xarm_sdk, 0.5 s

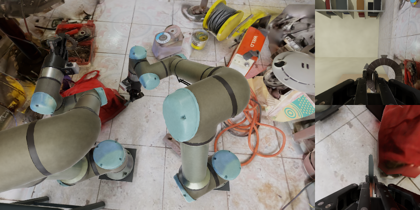R 346 202 101, -20 15 -97, 63 78 -1, 11. L 403 463 455, 100 9 0, 0 0 -100, 17. Camera -162 43 1042, 45 2 -89, 8 -100 2
right.set_servo_cartesian([345.7, 202.4, 101.2, -179.5, -14.4, 141.1])
right.set_gripper_position(109)
left.set_servo_cartesian([403.1, 463.4, 455.4, -89.8, -0.2, -84.9])
left.set_gripper_position(166)

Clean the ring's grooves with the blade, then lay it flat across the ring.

right.set_servo_cartesian([454.9, 129.8, 183.0, -179.5, -36.0, 141.8])
right.set_gripper_position(1)
left.set_servo_cartesian([427.8, 311.6, 417.9, -89.7, -0.1, -103.5])
left.set_gripper_position(3)
